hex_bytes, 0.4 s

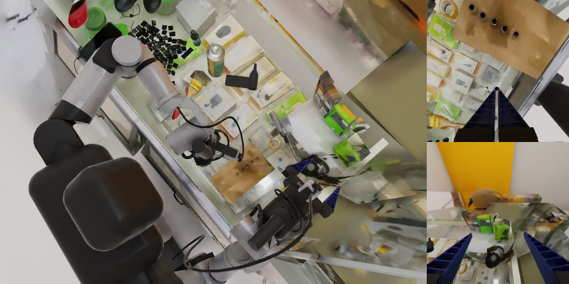R 307 1093 126, 73 24 64, 67 -1 -75, 103. L -5 1297 222, 24 97 -5, -36 4 -93, 7. Camera 1379, 0 98 20, 100 0 0

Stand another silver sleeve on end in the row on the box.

80080080080080080000090489A7CF81D94B7C3FFF
